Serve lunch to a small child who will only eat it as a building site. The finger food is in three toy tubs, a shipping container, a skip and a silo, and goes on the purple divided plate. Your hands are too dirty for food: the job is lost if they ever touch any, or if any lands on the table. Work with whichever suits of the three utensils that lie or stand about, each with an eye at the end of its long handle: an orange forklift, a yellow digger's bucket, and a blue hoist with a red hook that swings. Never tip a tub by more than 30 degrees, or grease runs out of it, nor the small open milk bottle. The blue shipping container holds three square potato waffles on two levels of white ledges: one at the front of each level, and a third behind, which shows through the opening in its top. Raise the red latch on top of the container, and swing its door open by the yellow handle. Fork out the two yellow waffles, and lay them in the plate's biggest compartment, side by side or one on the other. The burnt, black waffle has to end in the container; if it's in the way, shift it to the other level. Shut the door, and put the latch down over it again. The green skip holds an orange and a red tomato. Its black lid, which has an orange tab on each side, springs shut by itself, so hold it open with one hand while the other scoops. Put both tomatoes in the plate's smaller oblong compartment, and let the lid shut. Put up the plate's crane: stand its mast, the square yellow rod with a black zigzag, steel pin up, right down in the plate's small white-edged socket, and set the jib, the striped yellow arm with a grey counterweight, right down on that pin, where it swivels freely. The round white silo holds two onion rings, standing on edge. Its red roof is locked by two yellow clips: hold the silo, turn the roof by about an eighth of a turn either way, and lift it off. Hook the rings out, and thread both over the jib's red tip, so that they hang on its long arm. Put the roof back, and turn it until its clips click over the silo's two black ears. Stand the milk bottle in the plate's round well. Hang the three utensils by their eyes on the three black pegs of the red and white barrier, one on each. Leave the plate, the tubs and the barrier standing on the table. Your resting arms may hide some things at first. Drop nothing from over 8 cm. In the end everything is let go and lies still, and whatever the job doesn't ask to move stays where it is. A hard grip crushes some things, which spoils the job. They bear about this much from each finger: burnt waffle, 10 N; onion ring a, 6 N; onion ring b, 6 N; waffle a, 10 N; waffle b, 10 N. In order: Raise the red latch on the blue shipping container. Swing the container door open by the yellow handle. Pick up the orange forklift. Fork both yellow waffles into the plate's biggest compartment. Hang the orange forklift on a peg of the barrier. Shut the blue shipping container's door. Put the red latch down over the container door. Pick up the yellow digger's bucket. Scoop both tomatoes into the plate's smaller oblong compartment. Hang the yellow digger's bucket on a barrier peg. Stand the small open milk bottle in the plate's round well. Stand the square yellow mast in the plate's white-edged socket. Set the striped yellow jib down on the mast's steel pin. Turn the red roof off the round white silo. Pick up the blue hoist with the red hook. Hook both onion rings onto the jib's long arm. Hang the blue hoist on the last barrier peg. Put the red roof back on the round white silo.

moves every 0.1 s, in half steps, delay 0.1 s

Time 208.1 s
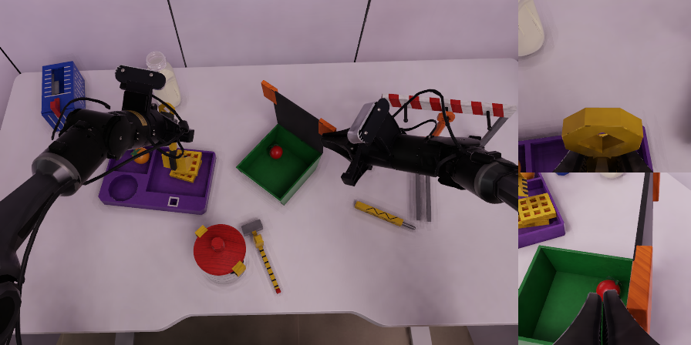C564 R523672345424546545553504585000 L458668358523579557595495469013

L571496491510518496490
L577496491510518496490
L567498492509516498490
L571500491509518498490
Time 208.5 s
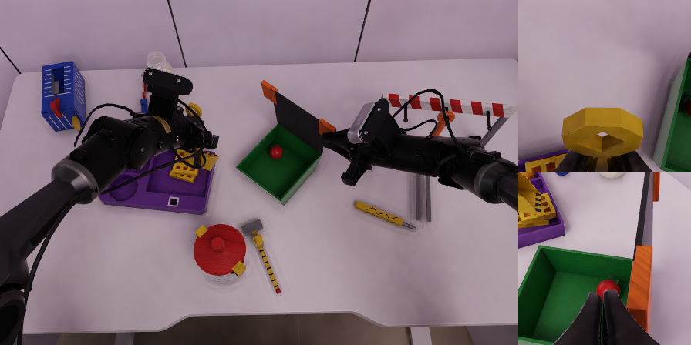C564 R523672345424546545553504585000 L470666357531574560591495459013

L579506490509520498490
L567508492509516498490
L573506492510518499490
L580504491511520498490
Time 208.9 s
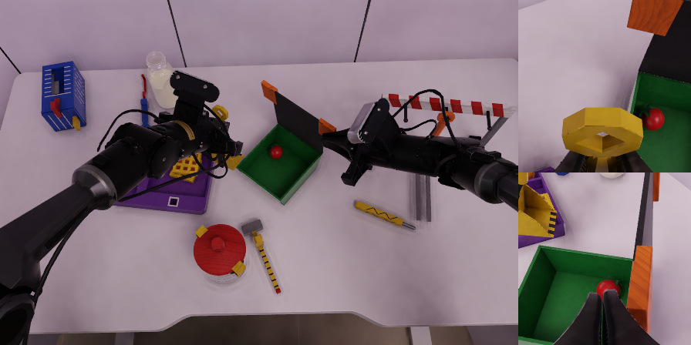C564 R523672345424546545553504585000 L482666355539569561586496450013

L570506492509516498490
L571504493509516498490
L575502495510518496490
L560518498509514498490
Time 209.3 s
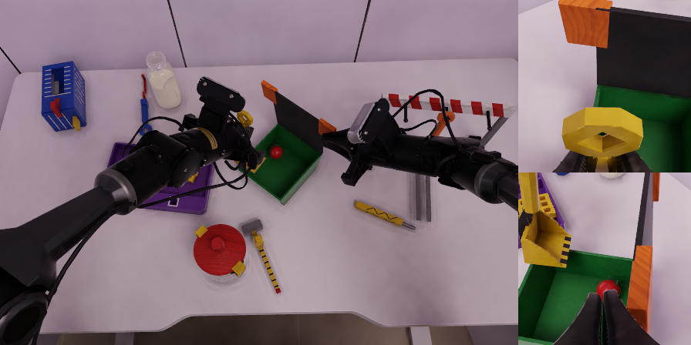C564 R523672345424546545553504585000 L492667353544567560582497443013

L538534501507508499490
L518546503
L510554499
L509550498
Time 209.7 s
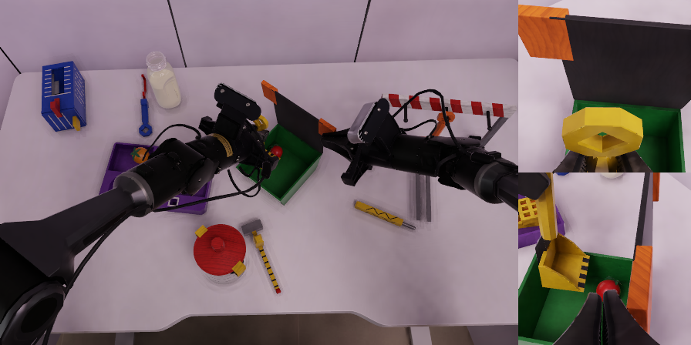C564 R523672345424546545553504585000 L496672354547564561580498440013

L507542499
L507536499
L506532498
L506530498
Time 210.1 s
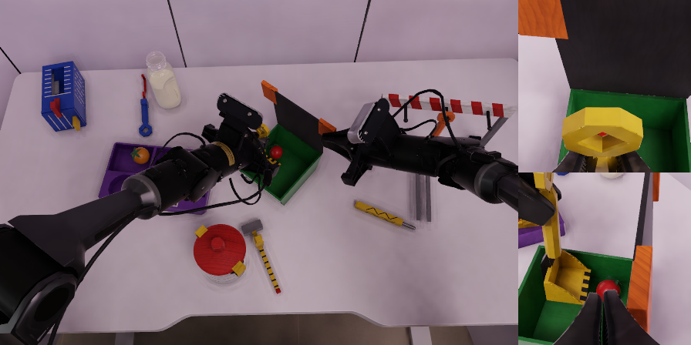C564 R523672345424546545553504585000 L496677354547564561580498440013

L504528499
L504528499
L503528497
L502524499
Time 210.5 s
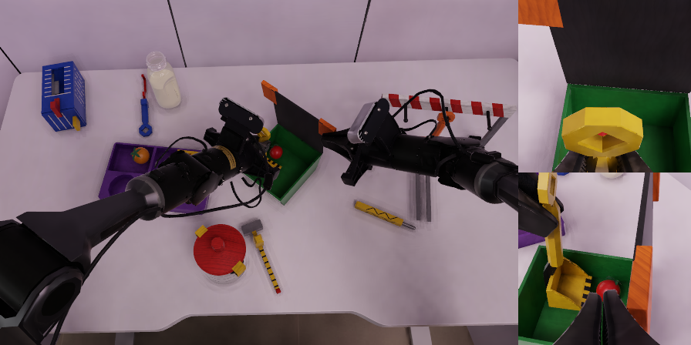C564 R523672345424546545553504585000 L496679354548564561580498440013

L502518499
L502514499
L502512499
L502512499
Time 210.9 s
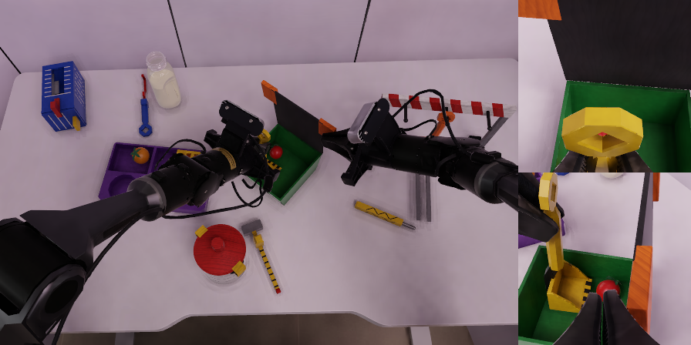C564 R523672345424546545553504585000 L496680354548564561580498440013

L503512497
L503512497
L503512497
L503512497
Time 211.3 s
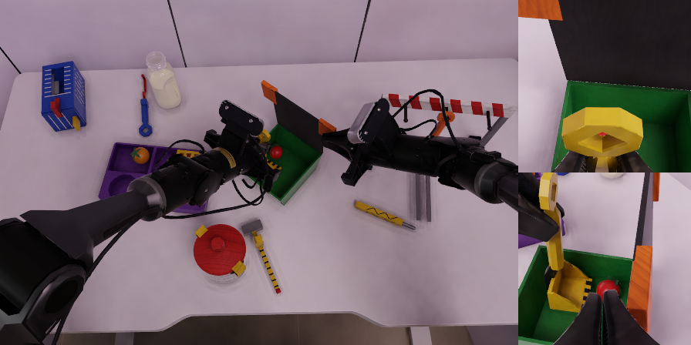C564 R523672345424546545553504585000 L496680354547564561580498440013

L503512497
L503512497
L503512497
L503512497
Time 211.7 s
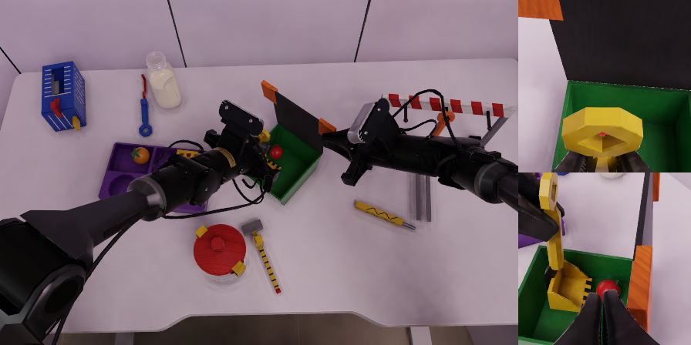C564 R523672345424546545553504585000 L496680354547564561580498440013

L503512497
L503512497
L503512497
L503512497
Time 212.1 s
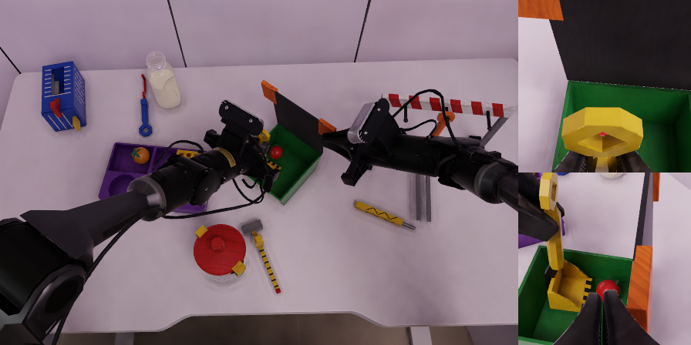C564 R523672345424546545553504585000 L496680354547564561580498440013

L503512497
L503512497
L503510497
L503506497
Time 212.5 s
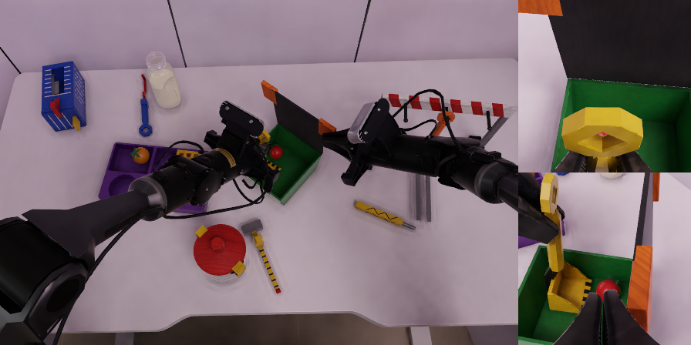C564 R523672345424546545553504585000 L496681354547564561580498440013

L503502497
L503502497
L503502497
L503502497
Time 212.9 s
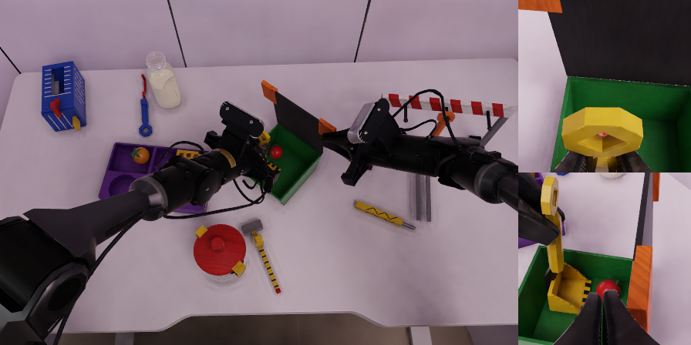C564 R523672345424546545553504585000 L496681354547564561580498440013

L504510499
L504518502
L508516512
L511510519500498500490
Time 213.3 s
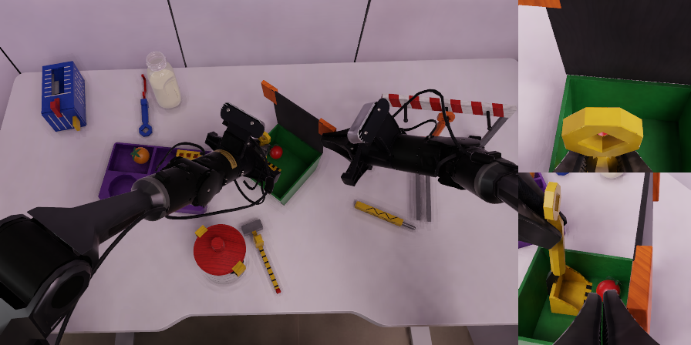C564 R523672345424546545553504585000 L497683355547564561580498440013

L515508524
L517508528
L517508525
L517508525
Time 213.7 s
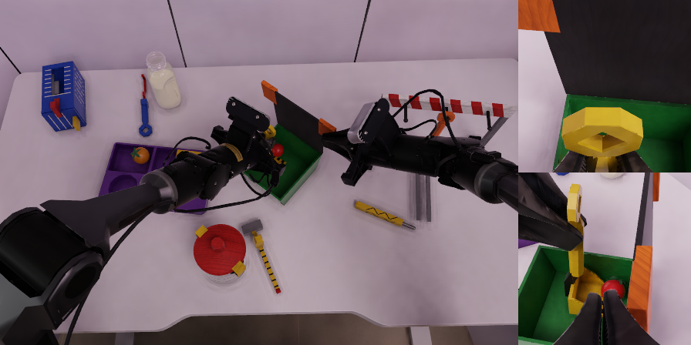C564 R523672345424546545553504585000 L500683359547562562580498440013

L515508524494500502490
L515506524494500502490
L509508516494500502490
L501508507
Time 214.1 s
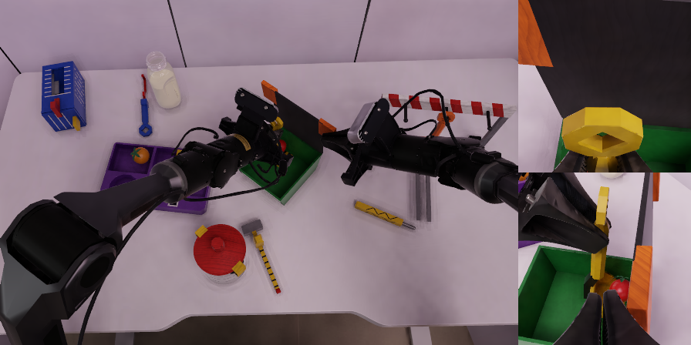C564 R523672345424546545553504585000 L503683363548563562580498440013

L492508497503498497490
L487506488512498492490
L483504483516498488490
L482502479519500486490
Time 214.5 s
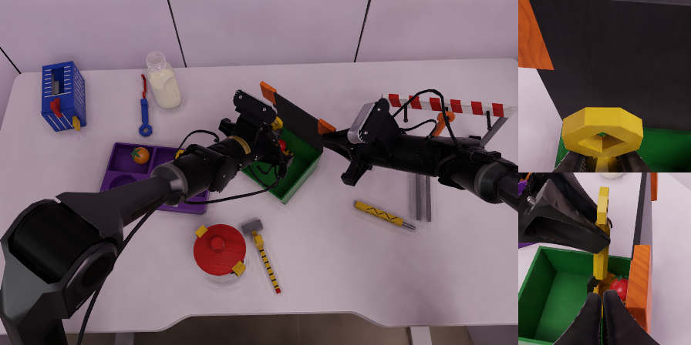C564 R523672345424546545553504585000 L502683362549557565580498441013

L482496476521500484490
L480492477520498483490
L480476475521498482490
L481462472524500482490
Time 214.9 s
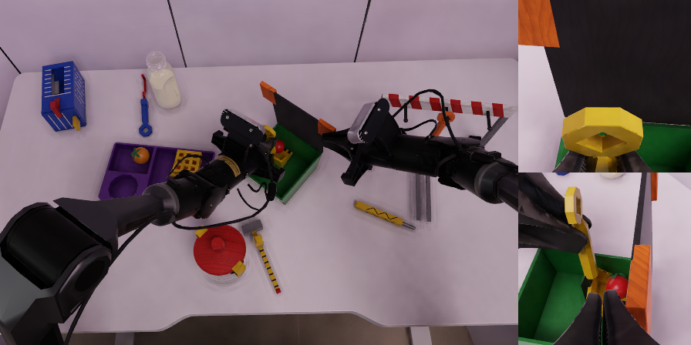C564 R523672345424546545553504585000 L499683357553545572581498441013

L482448470527500479490
L485436473530500476490
L488434474530500476490
L489436472528502478490
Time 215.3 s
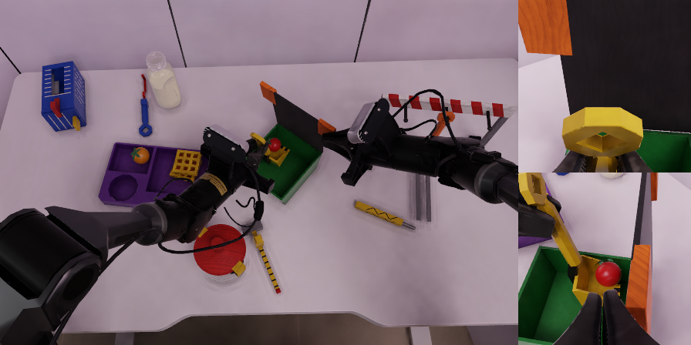C564 R523672345424546545553504585000 L495676353556529577581499441013

L496452480521502484490
L501468489512502489490
L505480493506502495490
L505484496
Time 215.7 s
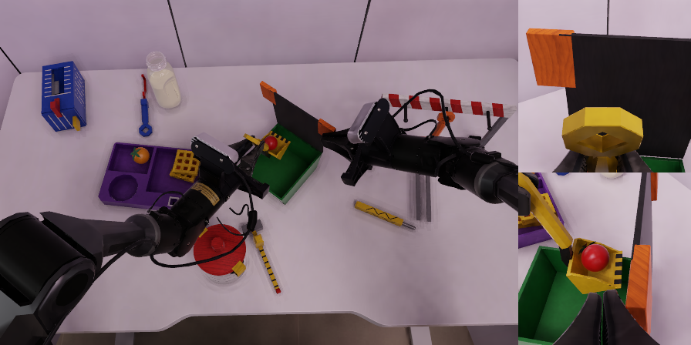C564 R523672345424546545553504585000 L494672350558520579581499441013

L505486496
L505486496
L505486496
L505486496
L505488496
L503488497
L503488497
L503488497
L503488497
L503488497
L503488497
L503488497
L503492497
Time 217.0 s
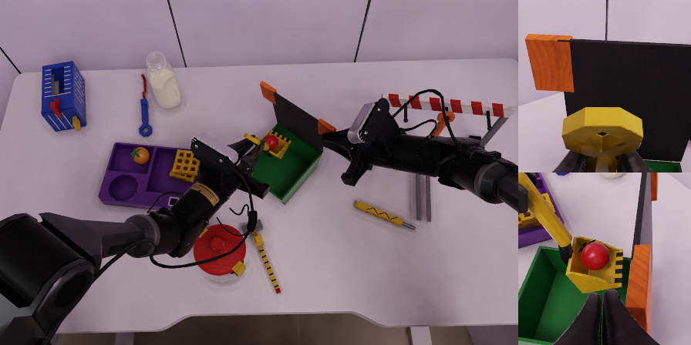C564 R523672345424546545553504585000 L494671350558518579581499441013

L502496499
hold
hold
L480480499497496500490
L459460499496490501490
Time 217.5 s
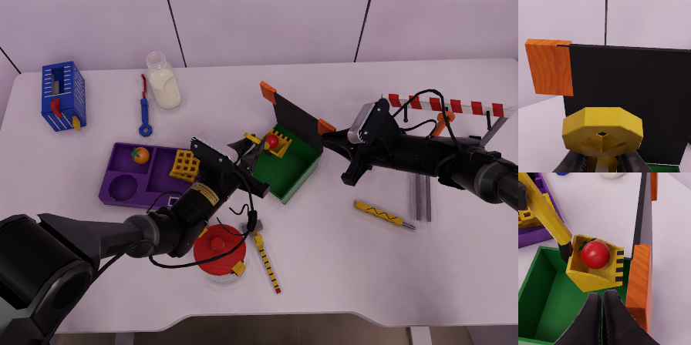C564 R523672345424546545553504585000 L494669350558518579581498441013

L433470500491484502490
L415492503488478505490
L418510503487478506490
L415514503487478506490
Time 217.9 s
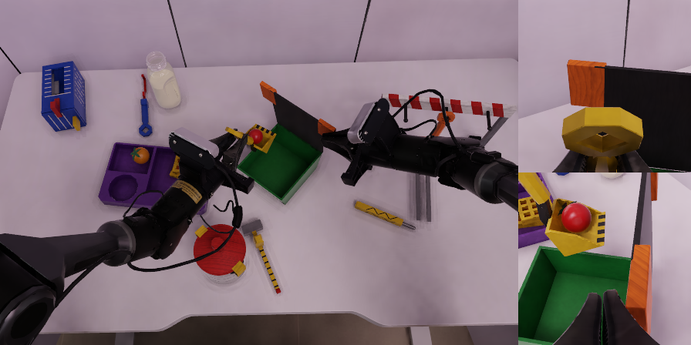C564 R523672345424546545553504585000 L483664349551520583586497448013

L412512503487478506490
L419510502488480505490
L416512502488478505490
L411512501488478505490
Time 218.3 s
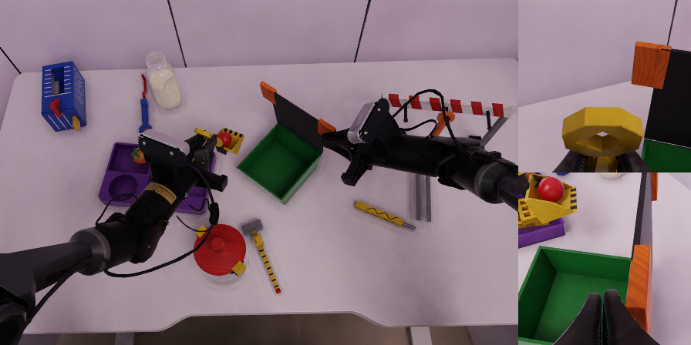C564 R523672345424546545553504585000 L468664349540526588591496460013

L418512500488480505490
L416512499487478506490
L414512499487478506490
L421512498487480506490
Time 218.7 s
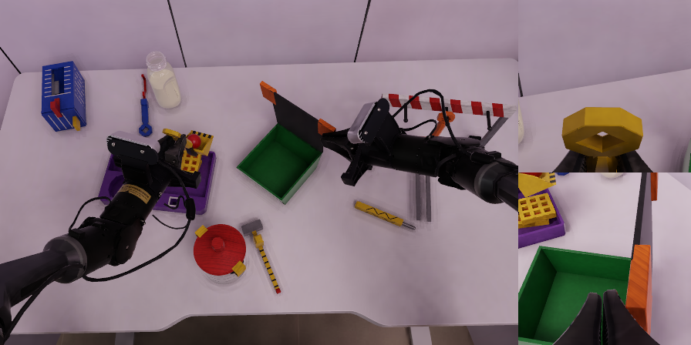C564 R523672345424546545553504585000 L455665349529531591596496471013

L416516499488480505490
L414518499488478505490
L421520498487480503490
L422522496487482503490
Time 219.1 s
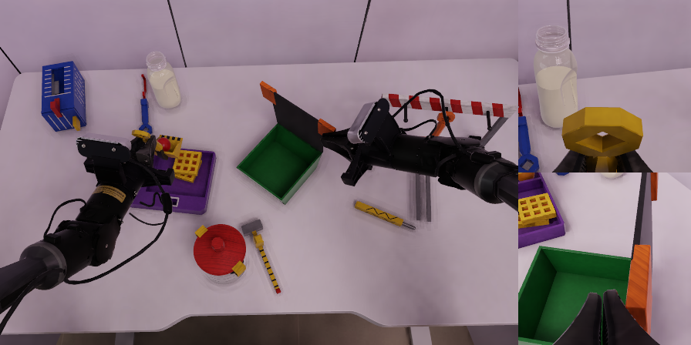C564 R523672345424546545553504585000 L443666349519535592598497481013

L427526495487482503490
L432526496488484505490
L449522497490488504490
L458518497491490502490
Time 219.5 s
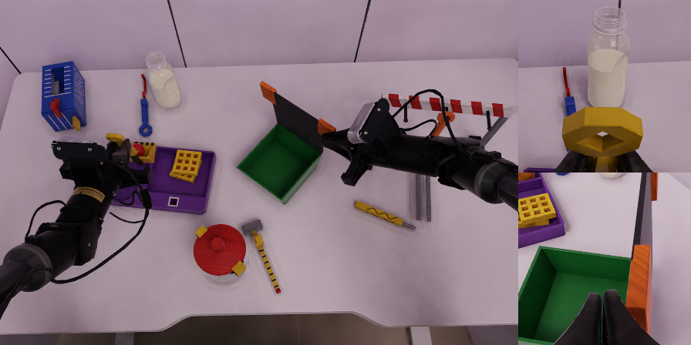C564 R523672345424546545553504585000 L432668349510539592600498490013

L463518498493492501490
L468518496493492501490
L470518497493492501490
L475516496493494501490
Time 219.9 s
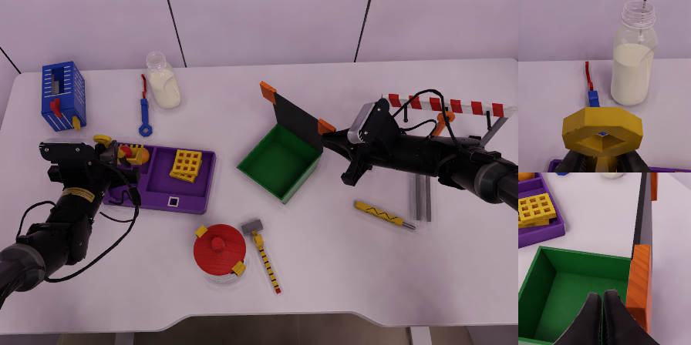C564 R523672345424546545553504585000 L427669349506540592600499494013

L476518497493494501490
L478520496491494502490
L478520496491494502490
L479520497491496502490
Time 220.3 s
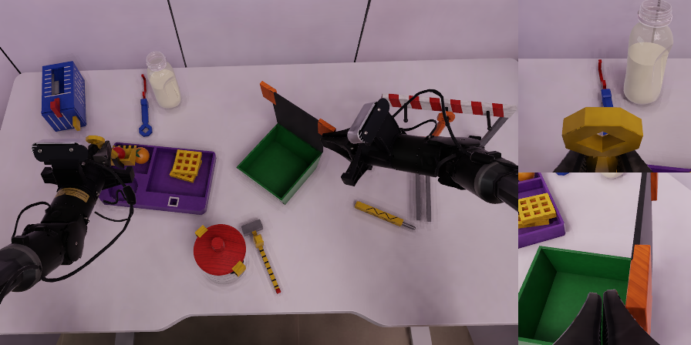C564 R523672345424546545553504585000 L424670349503541591600499497013

L485518498493496501490
L490516498493498501490
L495516497493498501490
L496516498493500501490
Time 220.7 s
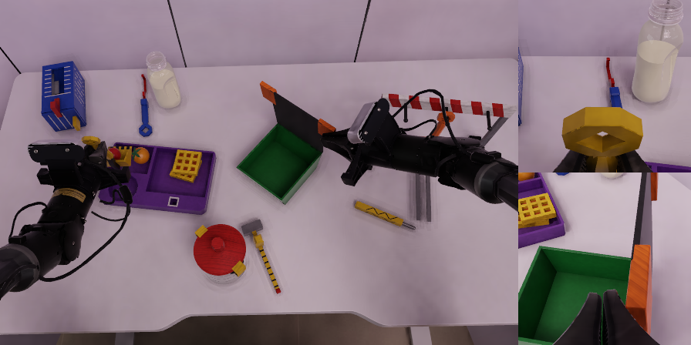C564 R523672345424546545553504585000 L423670349502541591600499498013

L496516498493500501490
L496516498494498500490
L496514498494498500490
L496514498494498500490
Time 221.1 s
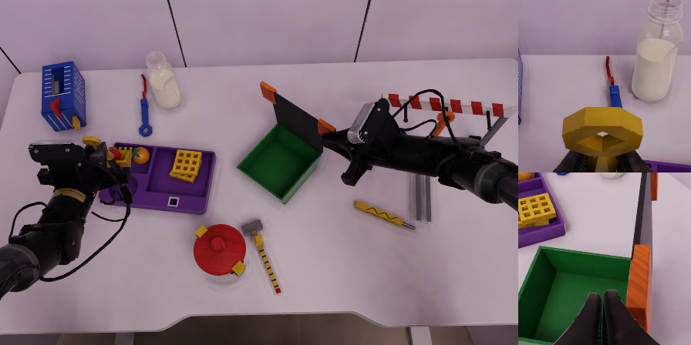C564 R523672345424546545553504585000 L423670349502541591600499498013

L493516498494498500490
L493514498494498500490
L493514498494498500490
L496514498494498500490
L496514498494498500490
L496514498494498500490
L493514498494498500490
L493514498493498501490
L493514498494498500490
L496514498494498500490
L496514498
L494514500
L494514500
L494514500
L494514500
L493514498
L493514498
R484510488 L494520511484498500490
R468520475 L494526521474500501490
R460530466 L495530531464500502490
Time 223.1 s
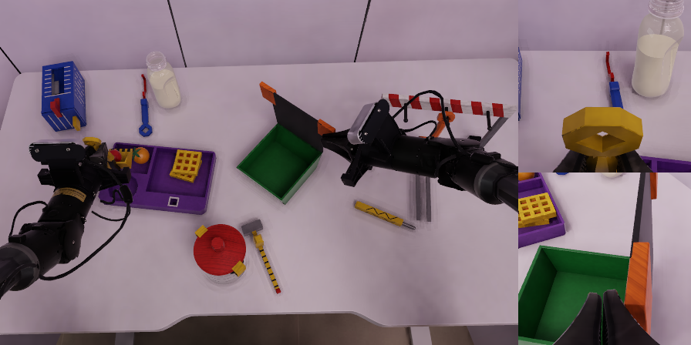C564 R522673344424546545553505585000 L423671350502546589600499498013

R456534462 L495530537460500500490
R460538463 L493530535459500502490
R464544465 L494530532459500502490
R470552468 L495528531459500502490
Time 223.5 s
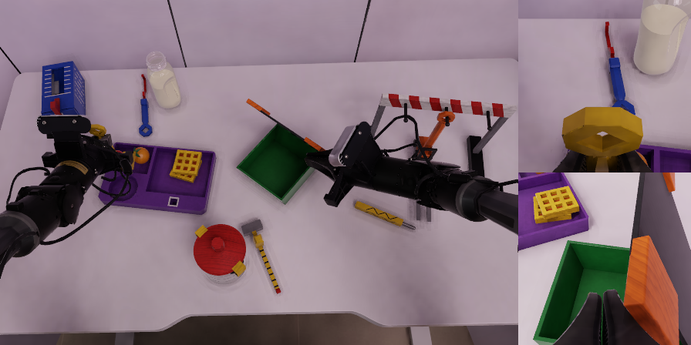C564 R515680336424546545553504585000 L423673358503563578600499497013

R472556471 L496534525456500501490
R475560474 L494538521455500500490
R475560477 L496542517452500500490
R477560483 L498546513452500500490
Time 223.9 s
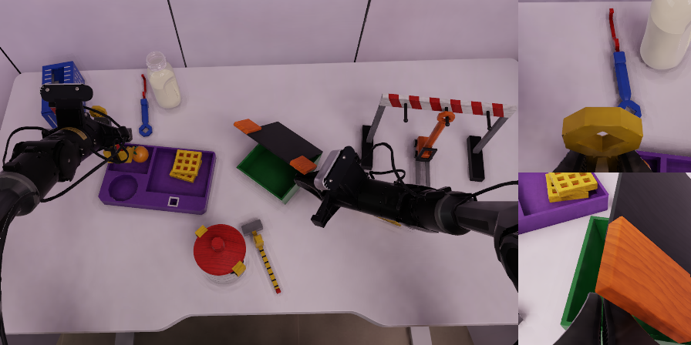C564 R511689332425548545553504585000 L422674364502573568600500497013

R481560487 L501548510453502501490
R486560493 L501548507455502500490
R490560498 L502542509457504500490
R493556501 L504534510460504500490
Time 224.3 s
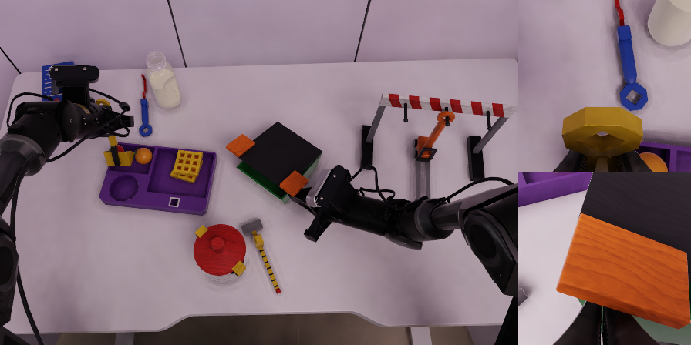C564 R510702330425549544553504585000 L422678369502586550600500497013

R495552504 L505534512460504500490
R504538499505498503500 L503532503470502499490
R514524495505500503500 L503530495479502500490
R536510484505500503500 L504530489486502499490
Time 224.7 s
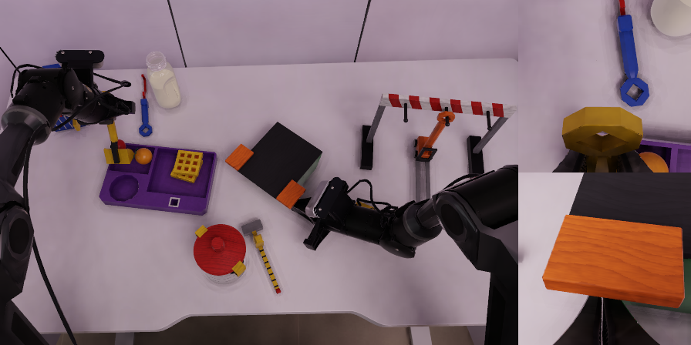C564 R511708330424548545553504585000 L422679372502591542600500496013

R557508468 L502530487486502499490
R544504472 L502530487487502498490
R517502480 L502528487487502498490
R499498487 L501518477489500499490
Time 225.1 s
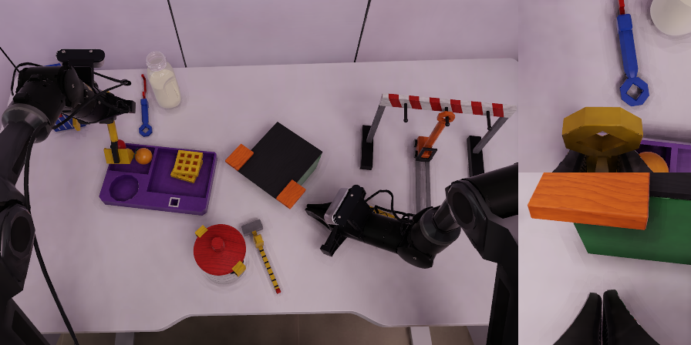C564 R519710327425547547555504584000 L422679372502591542600500495013

R495498491 L501510470489498499490
R495500491 L500496460493498498490
R495500491 L498484459499498498490
R496500493 L498476464503498497490
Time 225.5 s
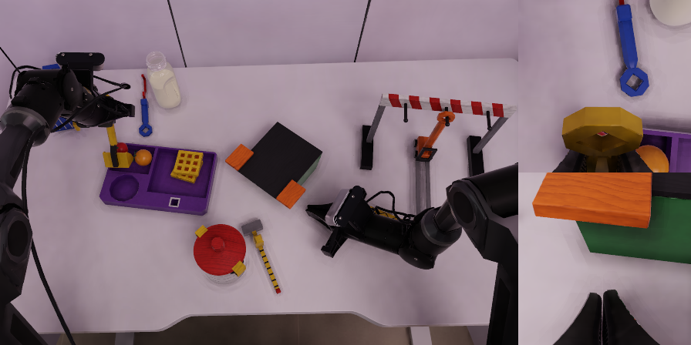C564 R518709327425547547554503584000 L422678367502591540600500495013

R495500491 L499472474509498498490
R495500491 L498476483509496498490
R495500491 L498480486509496498490
R496500493 L498484489506496498490
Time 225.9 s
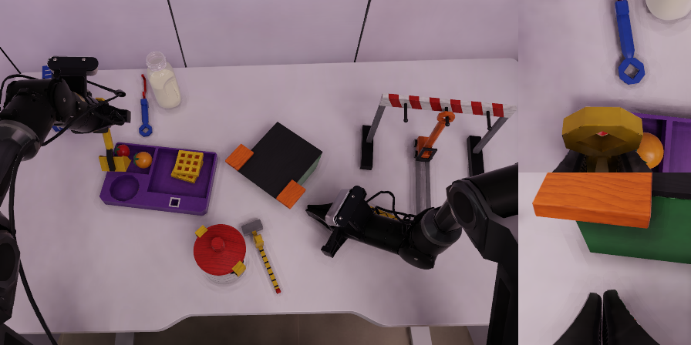C564 R518709327425547547554503584000 L422674364502589545600500496013

R495500491 L498484489506498498490
R496500493 L498484491506498498490
R498502491 L498484491507498499490
R498502491 L498488491
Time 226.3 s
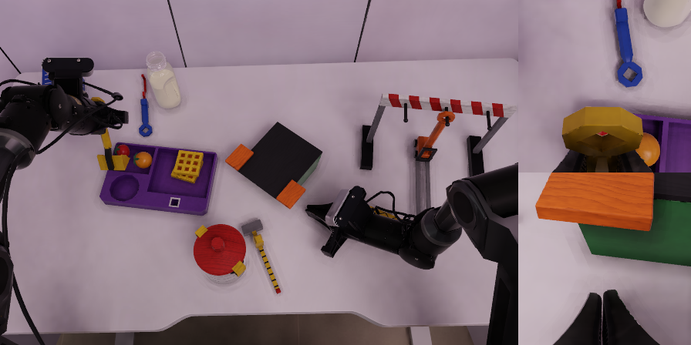C564 R518709327425547546554503584000 L422671363502587549600500496013

R498502494 L498494494
R498502494 L497498497
R498502494
R498502494
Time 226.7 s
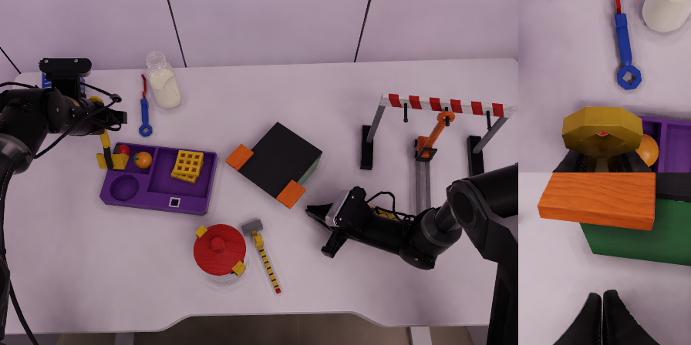C564 R518709327425547546554503584000 L422670362502586550600500497013

R498502494
R498502494
R498502494
hold
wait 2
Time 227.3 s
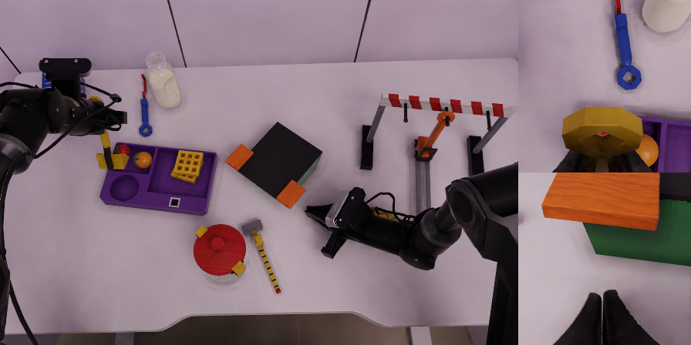C564 R518709326424546546553503585000 L422670362502586550600500497013

R499470498507498502514 L515494490501510502490
R496440498515496502510 L530486482504520505490
R493416498523494501517 L543478476506532510490
R490406501527492503510 L554474474508538512490
R492432499520494501506 L544480483508530509490
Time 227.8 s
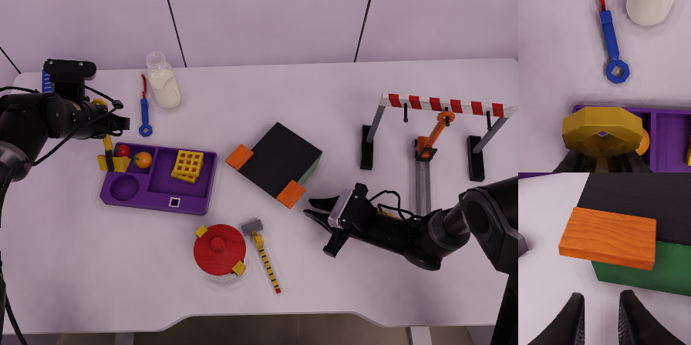C564 R517699326422540548551496586020 L427667359505585552599503484013

R490436498520492498516 L542482484508530509490
R488428495524490497516 L545480482511532509490
R486432496524490497508 L544480483511532509490
R482428495527488495509 L545478482512534511490
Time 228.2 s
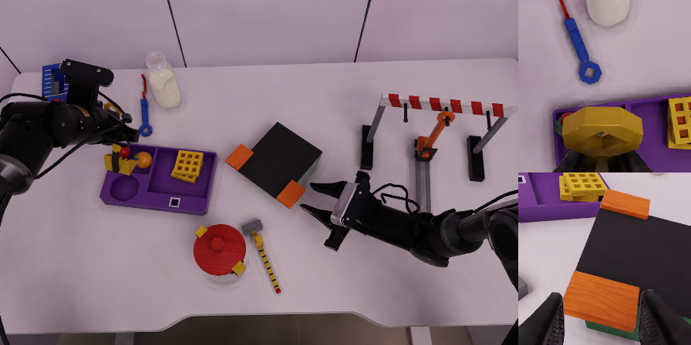C564 R516686326419533549546484587038 L434663355511583554594509467013

R481422493530486495508 L548476482512534511490
R483430496527488495500 L544480483511530509490
R482426500530488495500 L545478482512532511490
R479418503534486494500 L549476481515536511490
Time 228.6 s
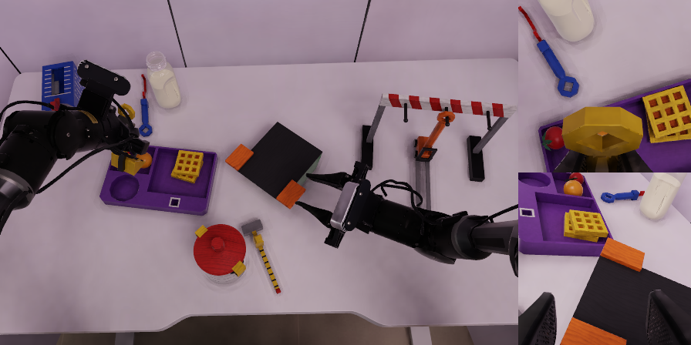C564 R514677325417528548540472587043 L440660352515581556588515454013

R481428503530490495500 L544480483514530509490
R480424502533490495500 L545478482514532509490
R480418502536490495500 L548476479515534511490
R481428503530492495500 L542480484514530509490
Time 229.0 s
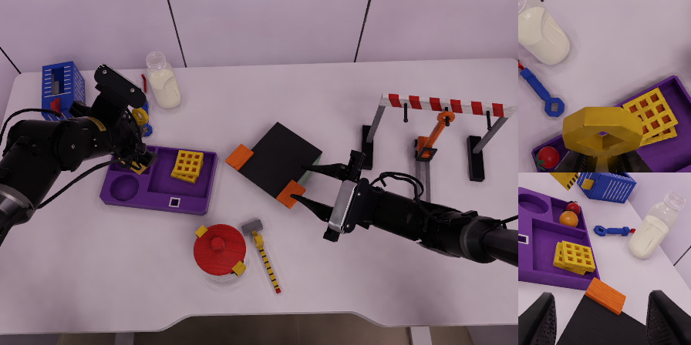C564 R511666325414522546533456583043 L447656348521578558577523441013

R480424502530490495500 L544478483514530509490
R480416502534490494500 L547476480516532510490
R484426503530492495500 L541480483514528509490
R483422502531494496500 L545478482516530510490
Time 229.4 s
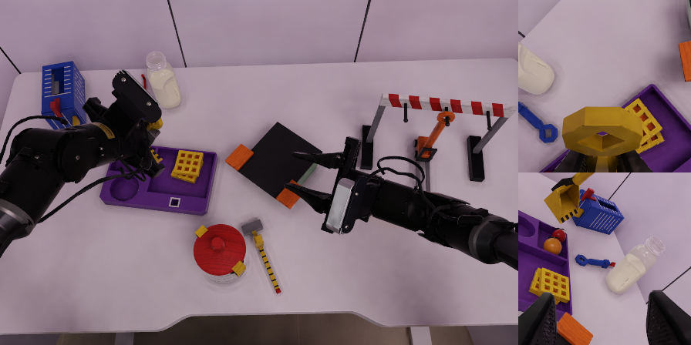C564 R508655325411517543526441577043 L454652345527575560565532431013

R480416502534494497500 L548476479516532510490
R483424502531494496500 L541480483515528508490
R483424502531496496500 L547476480516532510490
R482422500531496496500 L554474477519536510490
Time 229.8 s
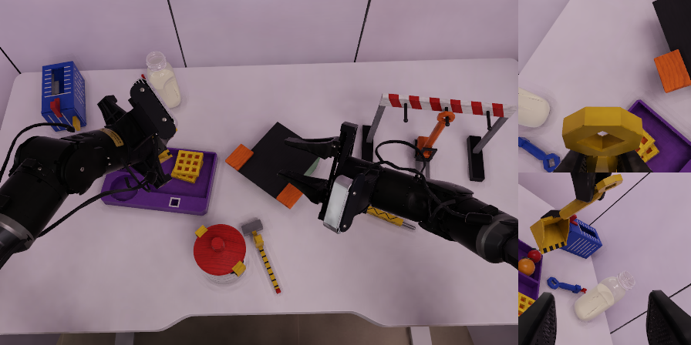C564 R505645325410512541521429567043 L460649342533572561552540424013

R489440502523498499500 L560468471523542511490
R494460502513500499500 L562466470525542513490
R498478504 L563466472525542513490
R500482506 L563466472526542512490
